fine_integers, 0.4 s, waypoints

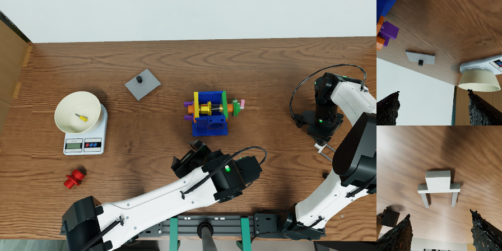R 283 -409 60, -35 -36 -87, 74 -68 -2, 48. L 202 68 203, 56 41 -72, -68 72 -13, 50. Camera 68 33 799, 34 4 -94, 0 -100 -4
28345,-40928,5965,26193,11580,-7046,4834,20184,6768,20294,-9370,21887,2142,4969

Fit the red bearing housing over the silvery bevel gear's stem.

28340,-40925,5981,26196,11578,-7049,4790,18450,16452,26427,-15806,20581,-1129,5784
